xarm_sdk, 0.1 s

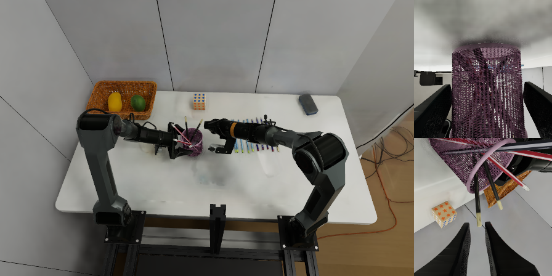R 351 12 146, 49 71 -51, -37 70 61, 17. L 326 99 53, 13 -86 -49, 99 16 -2, 84. Camera -191 -8 916, 53 3 -85, 3 -100 -1
right.set_servo_cartesian([351.0, 12.3, 146.4, 129.5, 37.2, 171.5])
right.set_gripper_position(149)
left.set_servo_cartesian([326.4, 98.8, 52.8, -177.9, 60.4, 101.3])
left.set_gripper_position(716)

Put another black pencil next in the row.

right.set_servo_cartesian([351.8, 14.2, 146.6, 131.3, 38.4, 173.1])
right.set_gripper_position(153)
left.set_servo_cartesian([326.2, 98.7, 52.9, -177.8, 60.6, 101.3])
left.set_gripper_position(663)
